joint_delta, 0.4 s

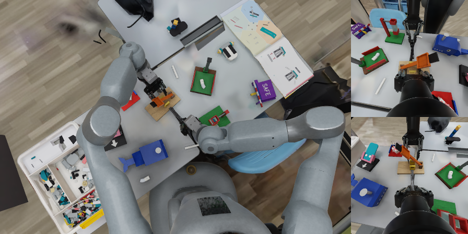R joints 15 59 -81 113 109 -19 51, 400 40 46, 39 29 -88, 61 -80 0, 15. L joints 153 74 -79 -41 -46 -42 74, 512 122 49, -40 -30 -86, -60 80 0, 43. Camera 257 85 1165, 14 -2 -99, -10 -100 0

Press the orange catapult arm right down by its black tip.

R500500500500500500500485 L453481488502457521565497
